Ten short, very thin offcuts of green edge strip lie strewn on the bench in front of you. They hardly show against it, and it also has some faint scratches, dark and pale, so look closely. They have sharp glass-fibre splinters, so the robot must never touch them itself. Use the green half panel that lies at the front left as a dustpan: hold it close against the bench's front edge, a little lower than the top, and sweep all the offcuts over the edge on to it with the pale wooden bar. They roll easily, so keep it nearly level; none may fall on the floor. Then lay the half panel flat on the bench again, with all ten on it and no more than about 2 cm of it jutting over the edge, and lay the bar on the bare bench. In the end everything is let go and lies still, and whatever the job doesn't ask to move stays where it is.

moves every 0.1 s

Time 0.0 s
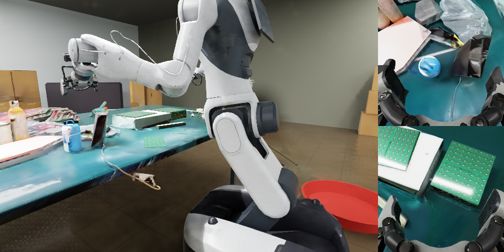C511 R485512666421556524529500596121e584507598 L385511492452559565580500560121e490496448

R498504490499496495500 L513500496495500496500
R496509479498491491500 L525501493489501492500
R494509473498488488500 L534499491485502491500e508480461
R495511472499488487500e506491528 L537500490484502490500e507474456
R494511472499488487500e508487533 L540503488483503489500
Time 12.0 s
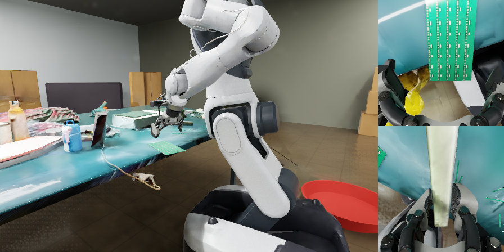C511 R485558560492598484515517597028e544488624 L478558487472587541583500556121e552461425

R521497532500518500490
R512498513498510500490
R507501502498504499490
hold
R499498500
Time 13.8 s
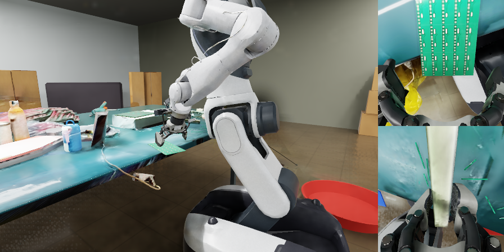C511 R499558576487598485534519592028e571492629 L484567483475590536583501556121e551463426

R545507544501508498490 L511524493497500498500
R547507546501509498490 L506521497
R547506545501509499490e563476505 L503519499
R548506546501509499490e561472502 L501518500
R550507544500509498490 L500518500
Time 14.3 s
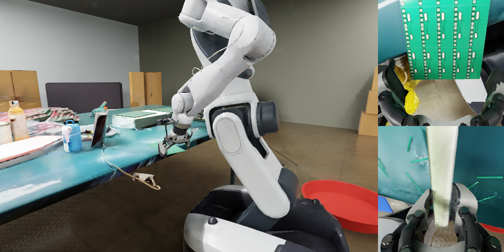C511 R517560595484598487546519587028e597482633 L486577481476591535583500556121e550467427

R550507545500509498490 L500511500
R549507546501508498490 L500504501
R547506543501507497490
R544506540501507497490e512446515
R536505532502505497490e502455514
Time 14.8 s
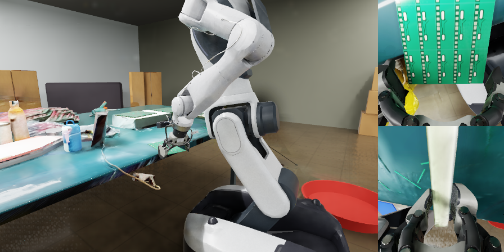C511 R538562617483598489560519578028e611457639 L486579482476591535583500556121e549469428

R529505522502503497490
R517503510
R510502505
R503501500
hold
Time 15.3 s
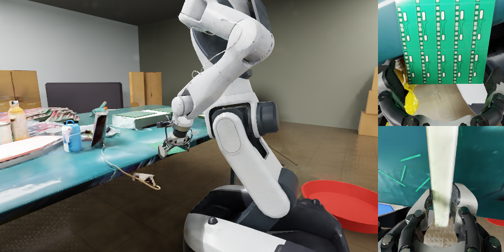C511 R543563621484598491561517577028e609448643 L486579482476591535583500556121e549469428

hold
hold
hold
Re493495505
Re491492506
R498498504e492492506
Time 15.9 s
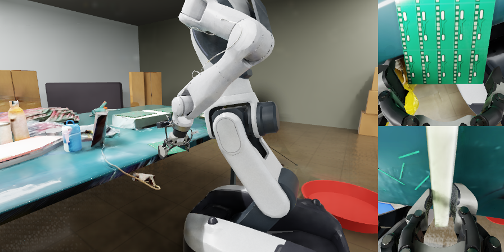C511 R544563620485598490561517577028e608447644 L486579482476591535583500556121e549469428

R497498504e494494504
R498499503
R498499503
R500500502
hold
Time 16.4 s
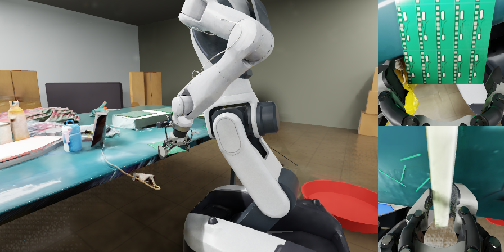C511 R543563621485598490561517577028e607446644 L486579482476591535583500556121e549469428

hold
hold
hold
hold
hold
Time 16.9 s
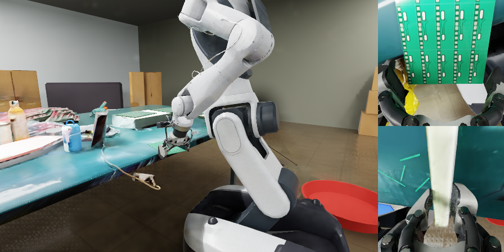C511 R544563621485598491561517577028e607447644 L486579482476591535583500556121e549469428

R501510500 L500500500500500500467
R500521500 L500500500500500500467
R501523497 L500500500500500500476
R499519495 L500500500500500500476
R496511492499501500514 L500500500500500500476
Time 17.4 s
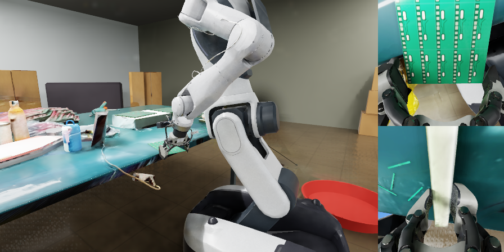C511 R544571621485598491561516577029e608455642 L486579482476591535583500556112e550468428

R492505488499501500507 L500499500
R490501486499500500505 L500491500
R489500484 L501482500
R488499483 L505482509500494500490
R489499483 L511487517500488500490
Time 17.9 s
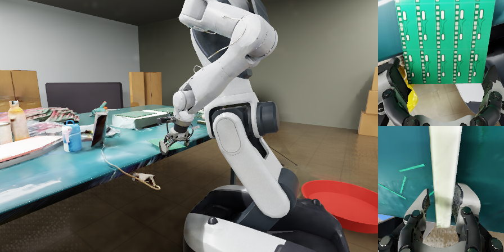C511 R540572617485599491562516577035e608461640 L486575482475591533581501558112e552466428

R489499483 L517493525501485500490
R489500483 L519497526501485500490
R488500483 L519499525502486499490
R489499484 L517499524502487499490
R489499484 L509499514501492500490
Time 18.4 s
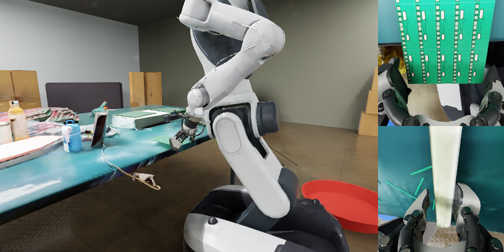C511 R535572611485599491562516577035e607468637 L495573494467591526563501578112e563465440

R489499484 L504499506
R489499483
R489499483
R493499488
R496499493
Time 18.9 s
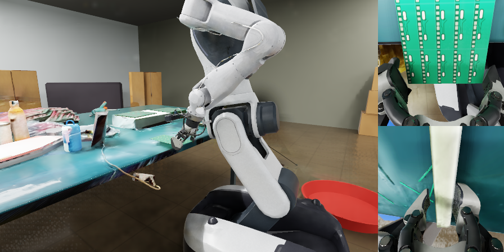C511 R531572606485598491562517577035e605473636 L496573495467591526562500579112e564465441

R499499497
R499500497
R499500497
R500500497
hold
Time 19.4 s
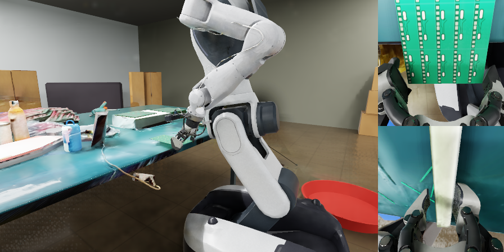C511 R531572605485598491562517577035e604472636 L496573494467591526562500579112e564465441

hold
Re492492509
Re483484518
R499499505e477479523
R498498507e475477522
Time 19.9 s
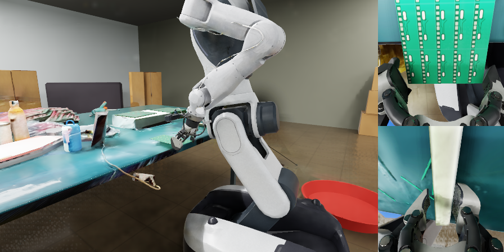C511 R531572602486598488561518577035e599469641 L496573494466591526562500579112e564465441

R497498509e473475521
R497498511502502502500e470473521
R498498511502503501500e464469522
R499499511502503501500e456465524
R500499512502503500500e448459525
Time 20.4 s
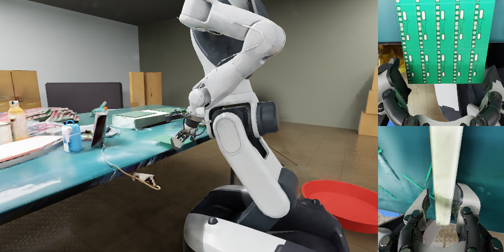C511 R530572601485598488559519578035e593465645 L496573494466591526562500579112e564465441

R501499513502504500500e439454526
R502499517503504500500e430449526
R504499521504505499500e422443525
R506499526505505499500e414438524
R508500531506506498500e406433521
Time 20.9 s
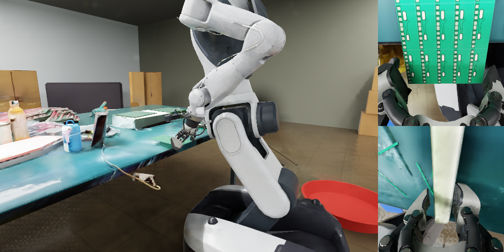C511 R528572595483597482557524579035e586463648 L496573494466591526562500579112e564465441

R510500537508506498500e398428518
R511500543509507497500e405429516
R513501551511508497500e412431515
R515501558513509496500e420432513
R516501565514509496500e429434512
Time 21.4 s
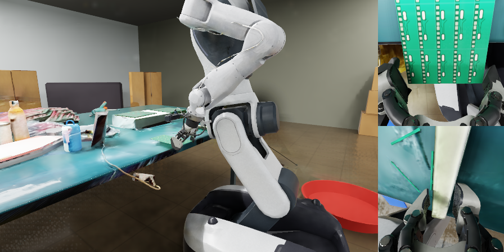C511 R526572587482595475554530579035e576461650 L496573494466591526562500579112e564465441

R516502570515510496500e437436510
R516502573516510496500e445439509
R515502575517511496500e453443508
R514501575517511496500e461448506
R513501573516511497500e469453505
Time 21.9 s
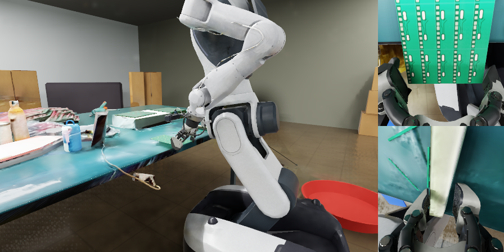C511 R528572588483596476554529579035e566455651 L496573494466591526562500579112e564465441

R512501570516511497500
R510501566515510497500
R507500550511510498500e484471502
R505500537508509499500e480475501
R505500539509507499500
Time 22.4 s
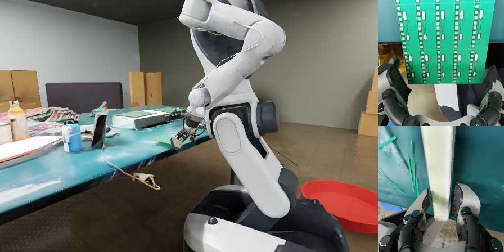C511 R529572595484597482556524579035e561450652 L496573494466591526562500579112e564465441

R505499540509508499500
R504499540508509499500
R503499531506506499500
R502499521504503500500
R502500513503502500500
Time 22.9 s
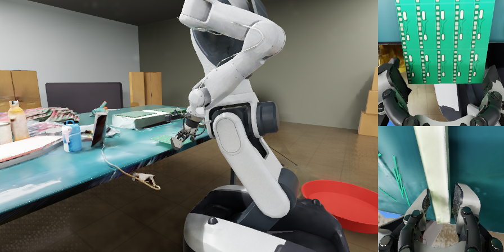C511 R530572603484598489561519577035e561446652 L496573494466591526562500579112e564465441

R501500507
R501500504
R501500503
hold
hold
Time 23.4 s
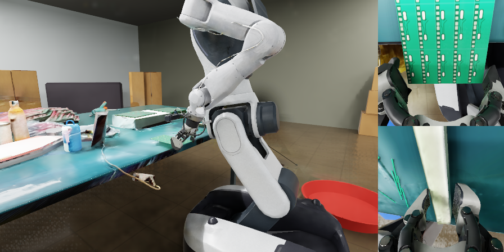C511 R530572605484598490562518577035e561445652 L496573494466591526562500579112e565464441

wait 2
R493500504500496500500 L510501494
R485500507500492500500 L519502487
R482500501501494500500 L531505478
R484499490 L536505474
R487499481 L540506471
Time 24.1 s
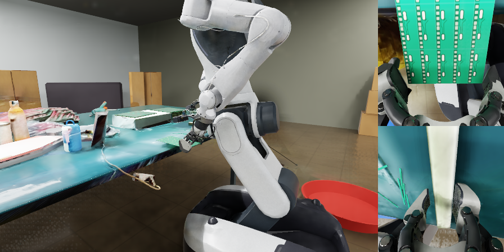C511 R525572605486599490557516581035e555445651 L506574487465590527562500579112e567456438

R488499481 L540506471
R489499481 L540506471
R489499481 L540505471
R489499481 L534507475
R488499482 L527508480
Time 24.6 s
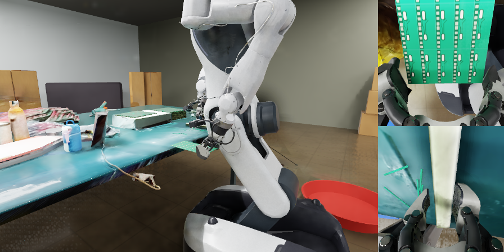C511 R520572598486599490557516581035e550449649 L523576475466590527562500579112e568447436

R488499483498501501500 L513512490
R488499483 L504516496
R489499483499502501500 L496511502
R489499482500502501500 L495505505
R489499482499502500500 L495501505
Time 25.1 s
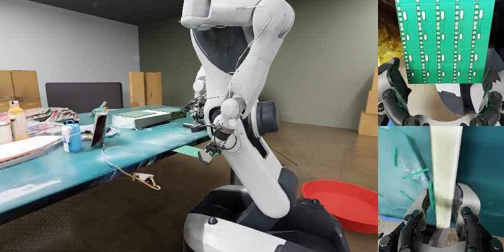C511 R516572591485598491560516579035e546452647 L524581473467591526562500579112e568450436

R488499482498502500500 L494500506e496504496
R487499484499502501500 L496500504e496503495
R488499483499502501500 L499500503
R489499482499502501500 L500500502
R488498483 L500500502
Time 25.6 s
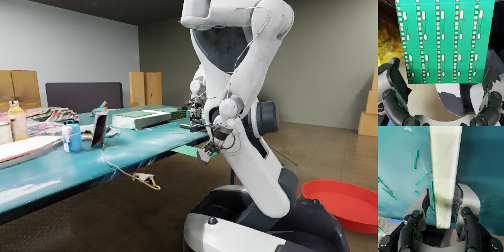C511 R511572585485598491563516576035e542456644 L523581474466591526562500579112e567451435

R488498483499501500500
R487498483
R487499483
R488499483
R488499483e484501490
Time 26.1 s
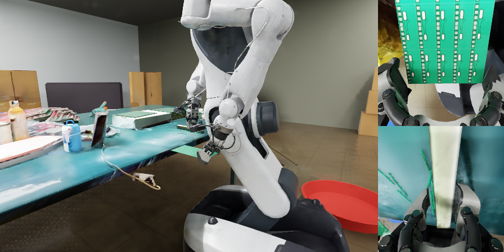C511 R506572579485599492564516575035e538459641 L523581474467591526561500579112e567451435

R487498483499501501500e483500489
R486498484499499501500
R486498484 Le496501495
R487498484499498501500 Le496501494
R488498483
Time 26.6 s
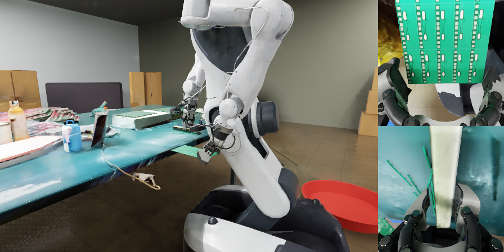C511 R501572573485598491563516576035e531460636 L523581474467591525561501579112e566451434

R489499483499497501500e483498487
R488499482499497501500e482496486
R488498484499496500500
R488498483499496500500
R487498483499497501500
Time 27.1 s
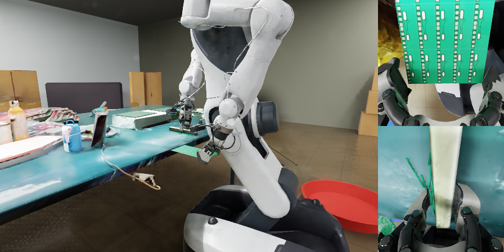C511 R496572567486599491560516579035e524459630 L523581474467591525562501579112e566451434

R488498482499497501500
R491498482499497500500e486497485
R490498482e485495484
R489498483499497501500 Le495501494
R489498483499496501500 Le495501494
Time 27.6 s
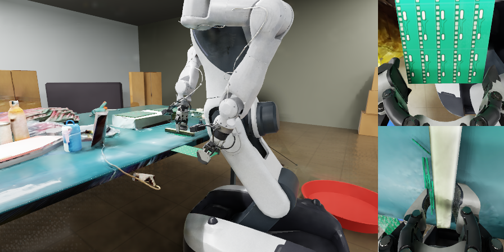C511 R490572560485598490556517581035e518459623 L523581474467591525561501579112e565451433

R490498482499497500500
R490498481499497500500
R491498481
R491499481499498500500e488496483
R491499481e488495482
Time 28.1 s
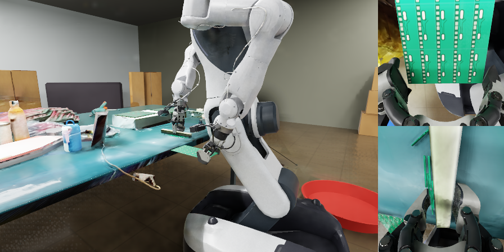C511 R486572553486599490554516583035e513459617 L523581474467591526562500579112e564451433

R490498482
R491498482499501501500
R491498481
R492498480498501500500 Le495501494
R491498481498502500500e492498483 Le494501493
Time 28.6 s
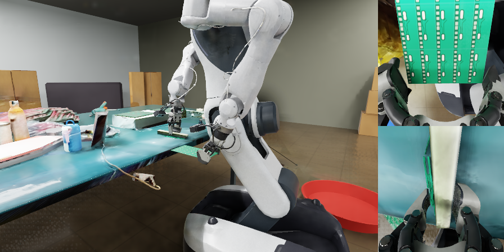C511 R481572546486598490555517582035e510460610 L523581474467591525561500579112e564451432

R491499481e492498482
R490498483500501501500
R490498483500503500500
R491498481499503500500
R490499481498504500500
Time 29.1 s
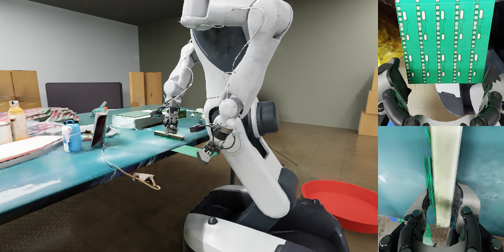C511 R476572540485598491559516579035e508461603 L523581474467591526562500579112e563451431

R491499482498505500500
R490499482499506501500
R490498482499506501500
R490498481498505500500 Le495501494
R490498482498505500500 Le494501494
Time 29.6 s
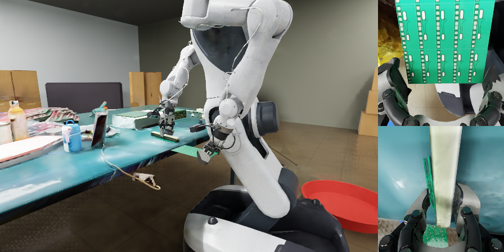C511 R472572535484598492566517573035e507464598 L523581474467591525561500579112e562451431

R492498485499504500478
R494499488499503500478
R496499490499502500485
R497499492499502500486
R497490493499499500486
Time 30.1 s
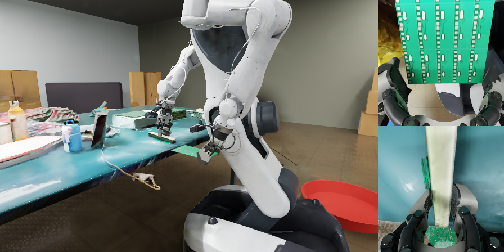C511 R469572531484598493570516570028e507466594 L523581474467591525562500579112e562451430

R498481495498497501490
R493483500498485501490
R488491507499473500490 Le495501495
R483496514501467500490 Le494501494
R482496514501465501490
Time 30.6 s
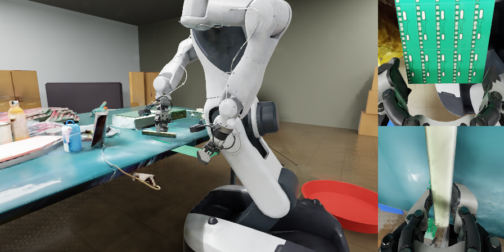C511 R465567533489598485537518591028e504456594 L523581474467591525561500579112e561452429

R482496514501465502490
R482496514501464501490
R483497514501464501490e498496490
R482497514501464501490e500504493
R486498511500465499490
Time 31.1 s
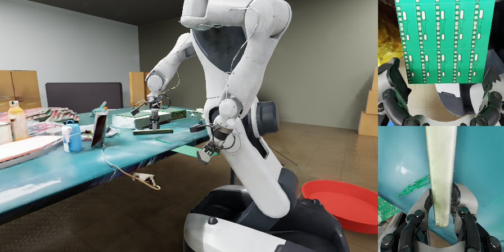C511 R456566540499598481473518595028e502451588 L523581474467591525562500579112e560452428

R485499512500465500490
R485499511500465500490 Le494501494
R486499511501466500490e505522486 Le494501494
R488499508501472501490e506524490
R492500502498480500490
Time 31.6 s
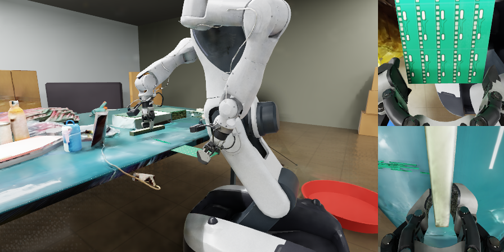C511 R449565546509599485425516565028e503458581 L523581474467591526562500579112e559452427

R497500499498490499490
R500501497
R503500496
R503500497
R502500498
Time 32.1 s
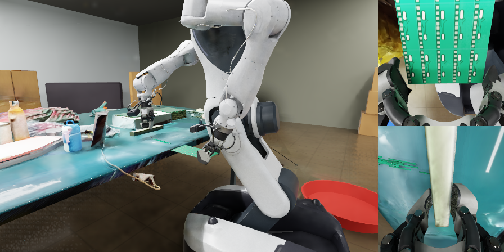C511 R448565546510598485422517561028e504461580 L523581474467591526562500579112e559452427

hold
hold
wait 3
R504504503500507500490
R508507507500514500490
R509508510500516500490
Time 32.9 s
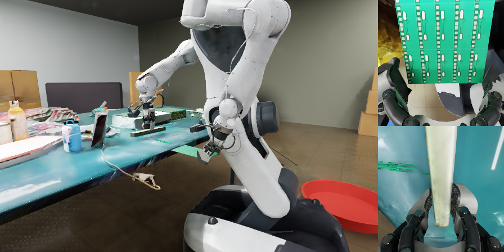C511 R450567547508598483431517570028e504460584 L523581474467591526562500579112e559452427

R507508511500515500490
R505510506500509500490e504509513
R502511504500504500490e505515505
R506508495499503499514
R507504491499502499507
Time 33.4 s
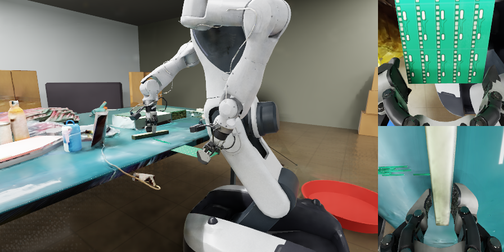C511 R453572548506598483439517577033e505462589 L523581474467591526562500579112e559452427

R509501489499500500505
R509501488
R510500488
R508499489e502505504
R508499488e503507504
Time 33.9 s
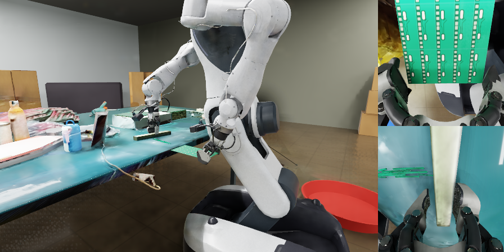C511 R457572543505598483439517577035e505462590 L523581474467591526562500579112e559452427

R510501487
R511501487
R511501488
R510500488
R509500488
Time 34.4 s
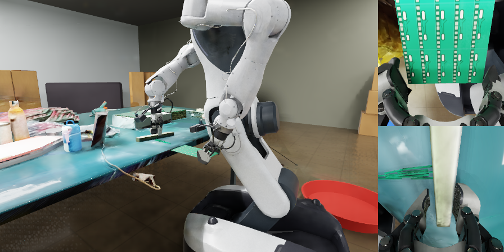C511 R462572538506598483439517577035e506463590 L524581474467591526562500579112e559452427

R509499487e503508501
R509499486e504509501
R512500485
R511501488
R510501488
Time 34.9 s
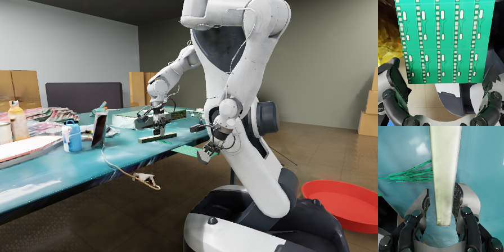C511 R466572532506598483439517578035e507466590 L524581474467591526562500579112e559452427

R510500487
R510500486
R510500486e504510498
R511500485e505511498
R513500485
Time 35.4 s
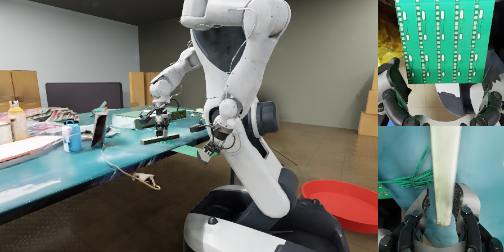C511 R470572526506598483439517577035e507468590 L524581474467591526562500579112e559452427

R511500487
R510500488
R507500491
R503500495e502505499
R500500498e502505499
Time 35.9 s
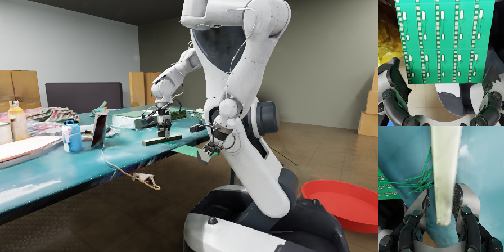C511 R473572522506598482439517577035e508469589 L524581474467591526562500579112e559452427

hold
hold
hold
hold
R503501497
R506501493501499500500
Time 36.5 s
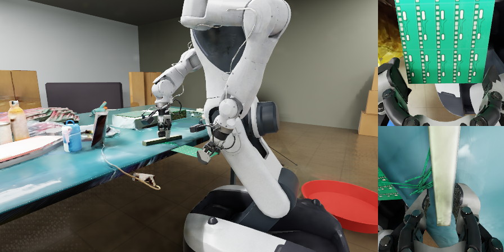C511 R473572522506598483439517578035e508470589 L524581474467591526562500579112e559452427

R509500490500497500500
R510499487500497500500
R510499488500497500500
R511499487499497500500e505509496
R511499487499496500500e506511497
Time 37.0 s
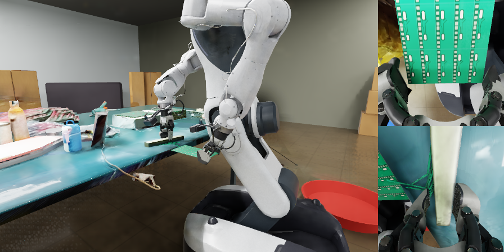C511 R477572518506598484436516575035e509471586 L524581474467591526562500579112e559452427

R512500487499497499500
R510500488499497499500
R510499487500496499500
R507499491
R503499495e502504499
